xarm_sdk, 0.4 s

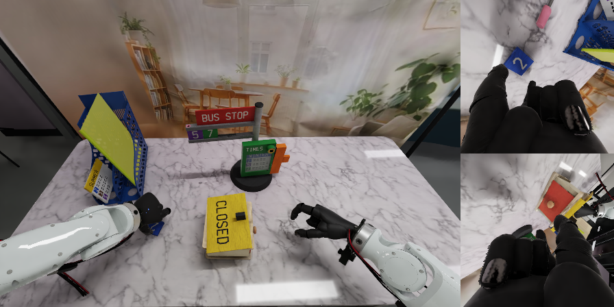R 339 -207 125, -3 97 -24, -98 2 17, 38, tips 12 -113 201, 16 -163 199, -3 -121 122, 12 -123 89, 27 -118 103. L 392 255 50, -3 8 -100, 96 -27 -5, 58, tips -30 98 222, -29 167 205, -22 118 121, -8 119 114, 8 117 107. Camera 90 -12 704, 68 0 -73, 0 -100 0
right.set_servo_cartesian([338.8, -207.4, 124.9, 144.3, 72.7, -125.4])
right.set_gripper_position(348)
right.move_thumb(12.4, -113.2, 201.0)
right.move_index(16.2, -163.1, 199.1)
right.move_middle(-2.7, -121.3, 121.6)
right.move_ring(12.2, -122.9, 88.8)
right.move_little(27.4, -118.5, 103.0)
left.set_servo_cartesian([391.5, 255.3, 50.4, -177.2, -3.7, 73.9])
left.set_gripper_position(520)
left.move_thumb(-30.1, 98.4, 221.7)
left.move_index(-29.2, 166.6, 204.7)
left.move_middle(-22.1, 118.1, 120.7)
left.move_ring(-7.9, 118.6, 113.9)
left.move_little(7.5, 116.6, 106.7)

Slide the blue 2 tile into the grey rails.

right.set_servo_cartesian([338.9, -207.3, 124.9, 144.4, 72.7, -125.4])
right.set_gripper_position(373)
right.move_thumb(12.5, -113.2, 200.9)
left.set_servo_cartesian([386.2, 254.2, 46.2, -176.9, -3.7, 73.6])
left.set_gripper_position(552)
left.move_thumb(-29.9, 98.7, 221.7)
left.move_index(-29.0, 166.4, 204.7)
left.move_middle(-22.1, 118.2, 120.6)
